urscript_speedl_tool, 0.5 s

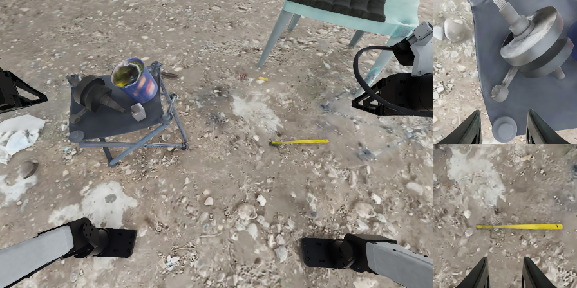R 321 281 241, -17 84 52, 98 13 11, 26. L -406 279 248, 2 83 55, 97 -15 19, 36. Camera 573, 0 90 45, 100 0 0

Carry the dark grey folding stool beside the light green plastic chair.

speedl(in_tool([0.019, -0.093, 0.070, 0.39, 0.06, 0.16]), a=5) # right
rq_move(186) # right
speedl(in_tool([0.013, -0.036, 0.029, -0.17, 0.21, -0.41]), a=5) # left
rq_move(161) # left
